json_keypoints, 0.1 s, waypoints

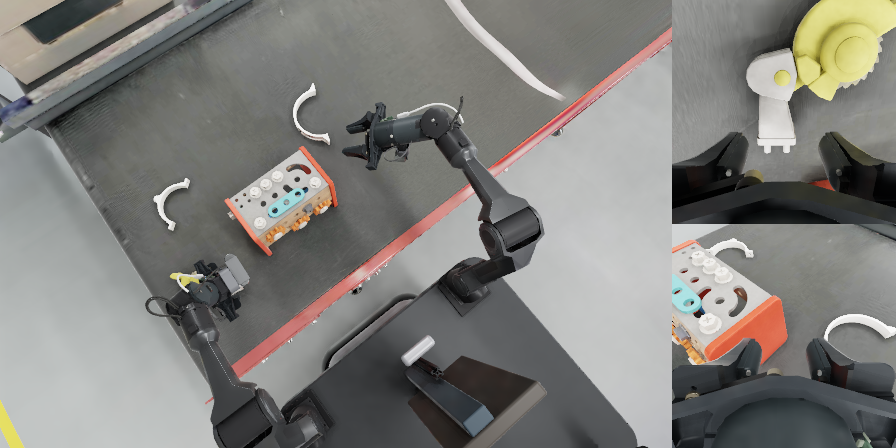R 451 -242 213, 61 53 -59, 66 -76 0, 39. L 390 221 70, 13 -18 -98, 98 -10 15, 56. Camera 165 47 1021, 18 -15 -97, -64 -77 1
{"right": {"points": [377.2, -305.3, 283.6, 431.4, -219.3, 213.3, 469.9, -263.7, 213.3]}, "left": {"points": [375.0, 241.6, 186.9, 428.0, 216.8, 75.4, 352.9, 224.3, 64.2]}}

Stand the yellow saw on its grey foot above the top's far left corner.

{"right": {"points": [377.2, -304.6, 284.1, 431.2, -218.4, 213.9, 470.0, -263.0, 213.8]}, "left": {"points": [372.7, 246.9, 174.1, 423.5, 221.6, 61.4, 346.5, 229.7, 51.9]}}
